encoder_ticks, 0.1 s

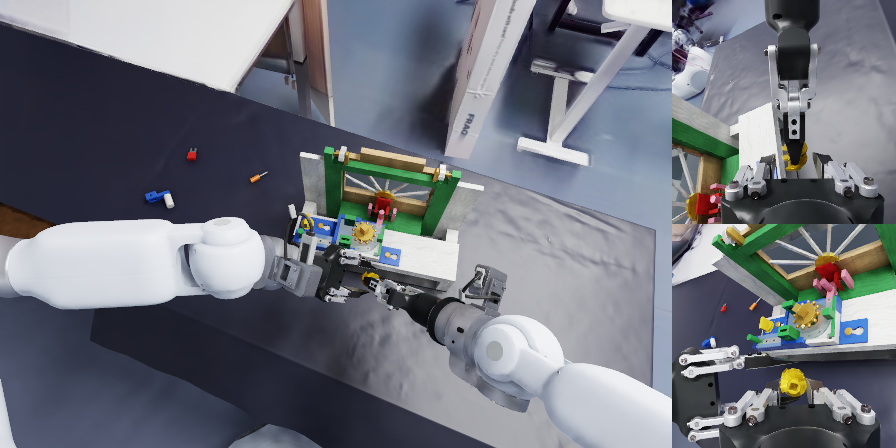R joints 68 45 -122 121 153 -5 -4, 445 -35 183, 36 65 -67, 22 -76 -61, 28. L joints -16 -37 57 -120 -32 37 25, 447 -25 179, 33 -61 -72, -90 4 -44, 43. Camera 198 -45 898, 42 14 -90, 31 -95 0
2817,2556,664,3420,3787,1995,2008,28,1861,1626,2702,687,1681,2468,2331,43

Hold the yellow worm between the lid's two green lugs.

2817,2556,664,3420,3787,1995,2008,15,1857,1625,2708,687,1680,2466,2329,40
